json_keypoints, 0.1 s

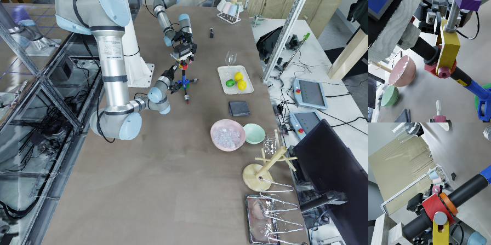R 335 -148 236, 32 95 -2, -55 17 -82, 18. L 426 -46 197, 21 -86 -47, -66 23 -72, 16. Camera 439 -1150 1009, -3 58 -82, 100 6 0
{"right": {"points": [296.0, -261.2, 237.7, 345.4, -151.0, 251.3, 324.4, -144.4, 220.1]}, "left": {"points": [400.7, 57.1, 253.7, 414.5, -41.7, 184.6, 438.2, -49.9, 210.4]}}

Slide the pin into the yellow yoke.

{"right": {"points": [301.2, -263.3, 234.2, 345.4, -151.5, 240.8, 334.4, -148.0, 224.4]}, "left": {"points": [400.6, 56.9, 253.8, 419.6, -43.6, 190.3, 432.9, -48.1, 204.6]}}
